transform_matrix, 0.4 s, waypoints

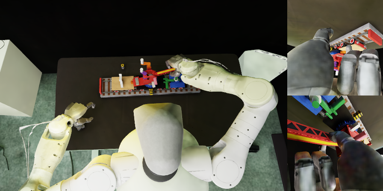R 516 -116 184, 3 17 -98, -100 -7 -4, 13, tips -28 -86 195, -26 -105 196, -15 -76 99, 4 -80 92, 22 -87 79. L 314 333 147, 9 -33 -94, 97 -17 16, 50, tips -39 76 198, -37 135 197, -12 79 97, 5 80 91, 24 86 80. Camera 3 52 1301, 32 -1 -95, -7 -100 -1
right matrix: 0.075 -0.997 0.028 0.516 -0.983 -0.069 0.172 -0.116 -0.169 -0.040 -0.985 0.184; gripper: 0.013; thumb: -0.028 -0.086 0.195; index: -0.026 -0.105 0.196; middle: -0.015 -0.076 0.099; ring: 0.004 -0.080 0.092; little: 0.022 -0.087 0.079
left matrix: 0.215 0.972 0.093 0.314 0.926 -0.173 -0.335 0.333 -0.310 0.158 -0.938 0.147; gripper: 0.050; thumb: -0.039 0.076 0.198; index: -0.037 0.135 0.197; middle: -0.012 0.079 0.097; ring: 0.005 0.080 0.091; little: 0.024 0.086 0.080

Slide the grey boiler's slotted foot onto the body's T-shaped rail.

right matrix: 0.074 -0.997 0.028 0.516 -0.983 -0.068 0.171 -0.116 -0.169 -0.040 -0.985 0.184; gripper: 0.004; middle: -0.015 -0.076 0.100
left matrix: 0.120 0.987 0.103 0.301 0.932 -0.076 -0.355 0.365 -0.343 0.139 -0.929 0.136; gripper: 0.052
